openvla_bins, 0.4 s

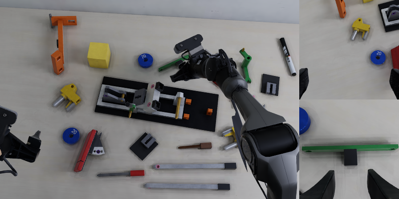R 118 -104 1029, -26 -13 96, 89 -43 19, 39. L -302 65 732, 4 -28 96, 93 37 7, 100. Camera 951, 0 -41 -91

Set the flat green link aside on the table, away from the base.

129 128 128 127 128 128 98 128 128 128 128 128 128 255
